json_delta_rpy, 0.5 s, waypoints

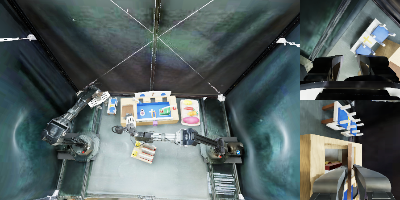R 212 170 120, 80 41 -44, 46 5 89, 8. L 261 346 148, 0 -1 -100, 60 -80 0, 26. Camera -198 29 1249, 43 -2 -90, 2 -100 3

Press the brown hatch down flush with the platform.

{"right": {"position": {"x": -5.1, "y": -4.0, "z": 7.7}, "grip": 0.29}, "left": {"position": {"x": -1.6, "y": -12.7, "z": 0.8}, "rotation": {"roll": 0.0, "pitch": 0.1, "yaw": 0.0}, "grip": 0.30}}
